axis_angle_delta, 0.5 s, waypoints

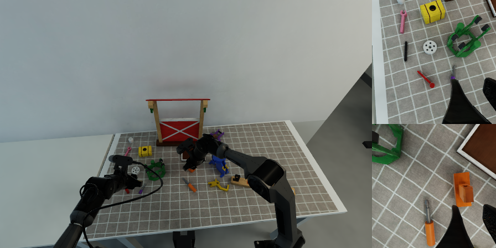R 362 -16 75, 18 15 -97, 63 -78 0, 27. L 264 250 163, 51 -13 -85, -25 -97 1, 34. Camera -101 43 889, 67 -4 -75, -6 -100 0

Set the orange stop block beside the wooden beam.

right position: 0.4 0.2 0.6; rotation: 0.36 -0.72 0.59 2.0; gripper: 2.7
left position: 0.3 0.1 0.2; rotation: 0.71 -0.62 0.33 0.4; gripper: 3.3
